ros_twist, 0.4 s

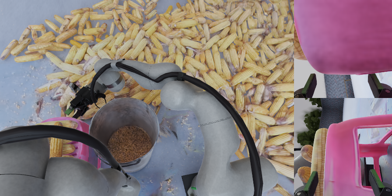R 418 263 276, -70 72 -3, 10 6 -99, 85. L 139 286 272, 62 79 -6, -13 3 -99, 86. Camera -15 -39 1099, 49 -9 -86, -19 -98 0

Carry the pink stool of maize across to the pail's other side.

right_twist: {linear: {x: 0.048, y: -0.051, z: 0.021}, angular: {x: 0.00, y: 0.00, z: 0.00}}
right_gripper: {position: 0.086}
left_twist: {linear: {x: -0.044, y: -0.056, z: 0.022}, angular: {x: 0.00, y: 0.00, z: -0.01}}
left_gripper: {position: 0.086}
